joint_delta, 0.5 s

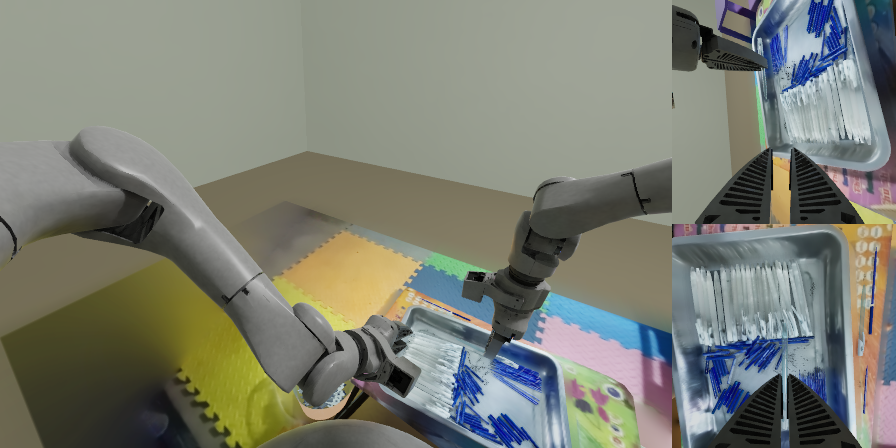R joints 73 -54 -149 -107 76 -53 19, 439 -343 97, 2 -3 -100, 82 -58 4, 6. L joints -48 17 135 -132 -40 51 34, 450 -138 136, 58 -57 -58, -41 41 -81, 23. Base. Camera 35 25 677, 87 0 -50, 0 -100 1

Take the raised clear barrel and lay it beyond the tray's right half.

R508484447576399571616497 L498501500498502499500501 B500500500
